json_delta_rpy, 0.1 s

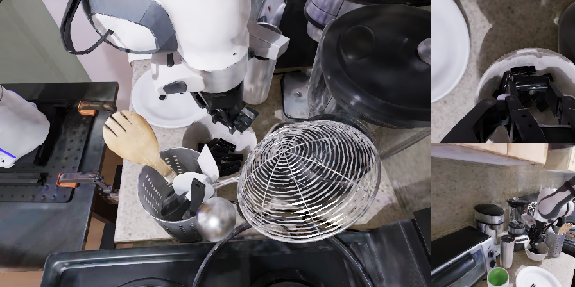R 519 -60 113, 10 10 -99, 79 -61 1, 37. Camera 498 -343 546, 0 48 -88, 100 -2 -1

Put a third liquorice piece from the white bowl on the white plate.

{"arm": {"position": {"x": 0.4, "y": 0.3, "z": 0.0}, "rotation": {"roll": 0.1, "pitch": -0.2, "yaw": 0.0}, "grip": 0.00}}
